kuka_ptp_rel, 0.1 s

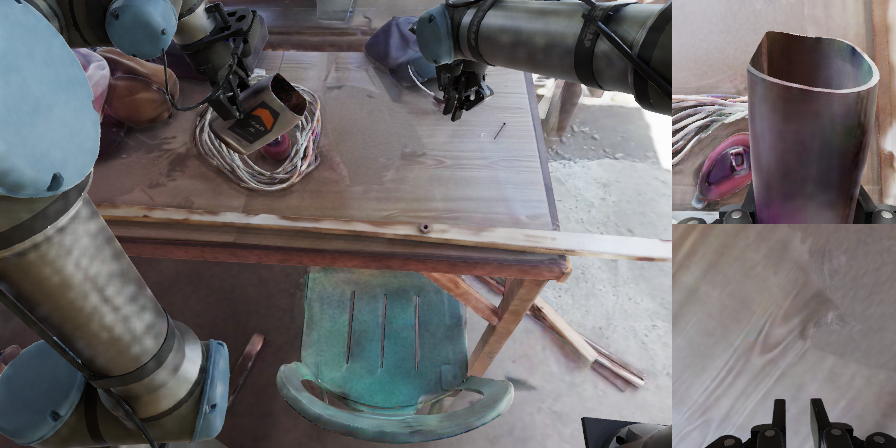R joints -58 -122 -83 -66 97 -100, 626 -119 97, -9 11 -99, 75 66 0, 20. L joints -81 -97 -108 -66 75 98, 521 262 174, 0 -28 -96, -100 -1 0, 57. Camera -111 -5 764, 56 11 -82, 11 -99 -6

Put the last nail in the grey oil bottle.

R: PTP_REL {A1 -1.59, A2 -0.95, A3 -0.74, A4 1.94, A5 -1.65, A6 -5.75}
R: GRIP(19.6)
L: GRIP(16.4)
